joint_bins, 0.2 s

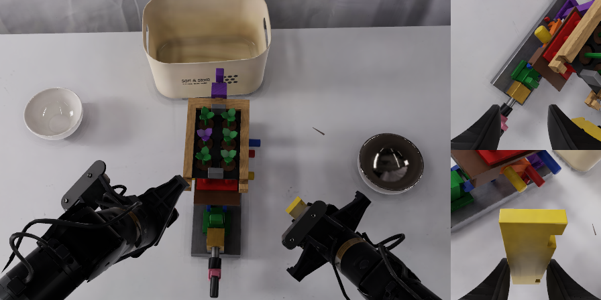R joints 21 73 -29 -22 4 -1, 291 -147 132, 67 32 -67, 65 -69 33, 30. L joints -47 76 -68 8 57 -86, 261 85 238, 42 -23 -88, 54 -72 44, 38. Camera -3 -4 968, 45 -1 -89, -3 -100 0

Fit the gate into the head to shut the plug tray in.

130 124 134 140 114 143 1 128 128 128 128 128 128 96
